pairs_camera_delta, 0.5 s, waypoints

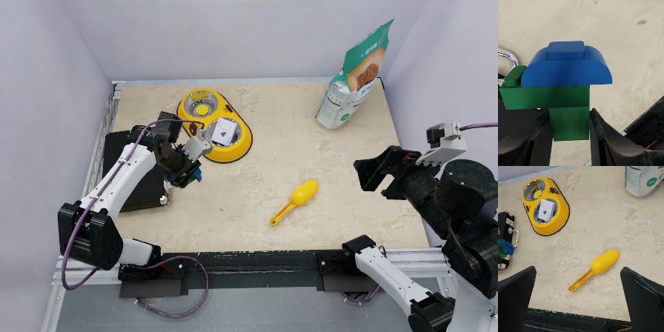R 263 -1 620, -24 -64 73, 93 6 36, 85. L -209 41 929, 27 30 91, 60 69 -41, 32. Camera 979, -1 -46 -89

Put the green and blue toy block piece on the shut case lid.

R: position x=+0 y=+0 z=+0 rotation rx=+0.0 ry=+0.0 rz=-0.1 | L: position x=-108 y=-13 z=+5 rotation rx=-0.2 ry=-23.9 rz=-41.5 grip=-32
